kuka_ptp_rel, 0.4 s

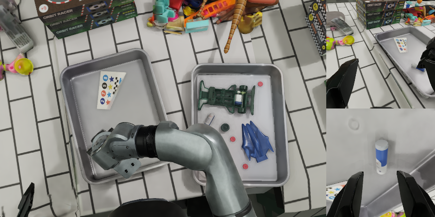R joints -127 -10 97 16 -17 -33 51, 233 119 39, 24 18 -96, -62 78 -1, 37. L joints 8 44 98 -44 -35 86 -83, 151 287 176, 91 -34 -25, -34 -94 7, 82. Camera 159 -17 779, 18 -2 -98, -10 -100 0

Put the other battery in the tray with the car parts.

R: PTP_REL {A1 1.69, A2 1.26, A3 1.22, A4 0.89, A5 -2.38, A6 0.53, A7 -1.91}
R: GRIP(37.8)
